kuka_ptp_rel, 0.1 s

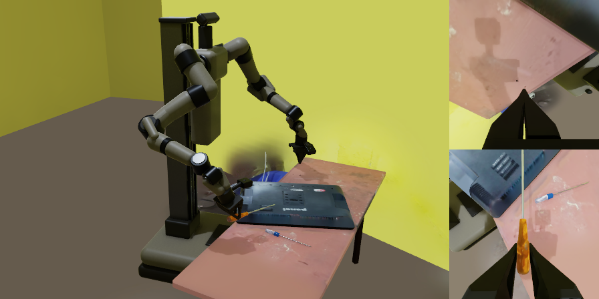R joints 49 45 44 -119 -8 9 -73, 290 -403 94, 26 36 -90, 81 -58 0, 21. L joints -18 42 -45 -103 -5 71 -40, 430 215 89, 0 0 -100, -79 -61 0, 0. Torso joints 477. Base. Camera 671 -1719 851, -29 89 -34, 95 31 0

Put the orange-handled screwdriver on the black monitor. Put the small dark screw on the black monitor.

R: PTP_REL {A1 0.00, A2 0.00, A3 0.00, A4 -0.02, A5 0.00, A6 0.02, A7 -0.06}
R: GRIP(0.0)
L: PTP_REL {A1 0.41, A2 -0.73, A3 1.45, A4 0.10, A5 0.49, A6 1.06, A7 0.78}
L: GRIP(19.8)
